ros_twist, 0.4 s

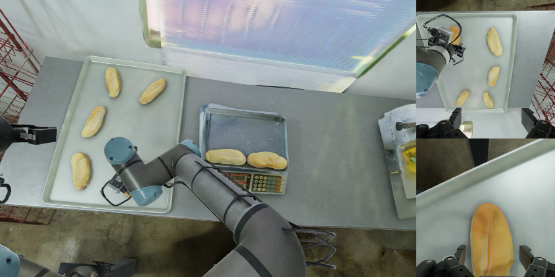R 380 196 26, 0 0 -100, 41 91 0, 81. L 376 362 432, 49 0 -87, 1 100 1, 88. Camera 165 26 972, 40 -9 -91, 6 -99 13

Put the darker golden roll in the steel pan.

right_twist: {linear: {x: 0.001, y: -0.001, z: 0.001}, angular: {x: 0.00, y: 0.00, z: 0.01}}
right_gripper: {position: 0.056}
left_twist: {linear: {x: 0.000, y: 0.000, z: 0.000}, angular: {x: 0.00, y: 0.00, z: 0.00}}
left_gripper: {position: 0.088}
